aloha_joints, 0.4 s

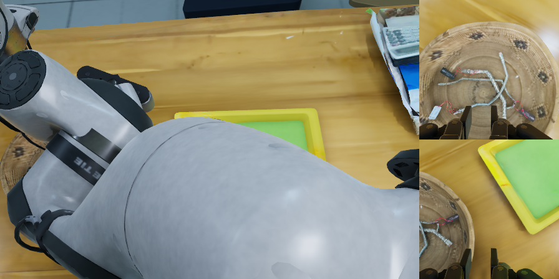R joints -71 -26 125 -118 9 137 78, 369 180 176, 26 -8 -96, -44 -89 -4, 25. L joints 14 1 -8 -137 -2 134 -22, 475 345 170, -6 -3 -100, 47 -88 0, 25. Camera -10 -1 848, 52 3 -85, -3 -100 -6
[0.240, 0.013, -0.146, -2.389, -0.029, 2.337, -0.390, 0.28, -1.234, -0.460, 2.189, -2.055, 0.160, 2.395, 1.361, 0.28]

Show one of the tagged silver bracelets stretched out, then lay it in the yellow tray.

[0.247, 0.306, -0.145, -2.132, -0.087, 2.232, -0.472, 0.28, -1.519, -0.944, 2.386, -1.383, 0.407, 2.103, 1.434, 0.28]
